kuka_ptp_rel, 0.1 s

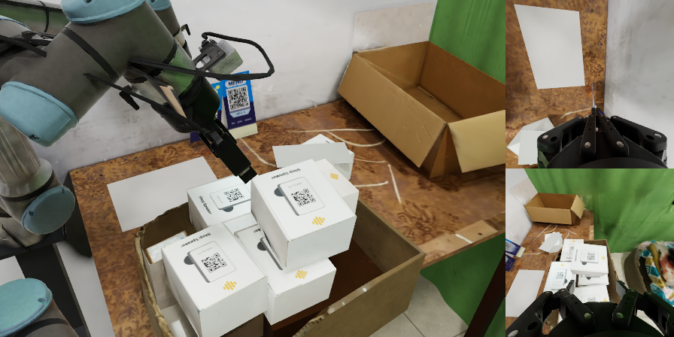R joints -72 -53 -112 -77 81 -165, 372 -285 436, 50 0 -87, 0 -100 1, 87. L joints -65 -83 -120 -46 92 28, 503 315 231, 31 18 -94, 2 98 19, 3. Camera 149 -797 854, 35 71 -61, 90 -44 0

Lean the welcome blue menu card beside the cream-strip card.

L: PTP_REL {A1 0.06, A2 0.02, A3 0.03, A4 -0.11, A5 -0.07, A6 0.04}
L: GRIP(0.0)
